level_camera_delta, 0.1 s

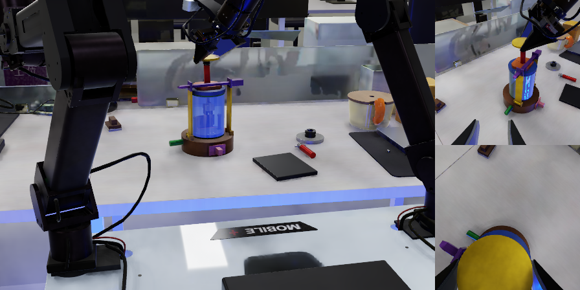R -21 227 1165, -47 80 37, 62 0 79, 58. L -209 190 991, 57 20 79, 81 0 -59, 24. Camera 437, 0 35 94, 100 -1 0

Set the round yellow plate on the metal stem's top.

R500503499500500501459 L500500500500500500501
